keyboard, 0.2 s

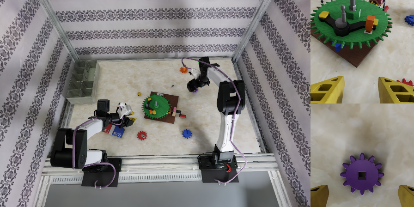R 256 914 654, -14 96 24, 87 0 49, 74. L -131 873 419, 83 46 30, 39 -9 -92, 36. Camera 957, -1 87 50, 100 1 0

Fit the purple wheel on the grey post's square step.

R> a1 f6 L> x1
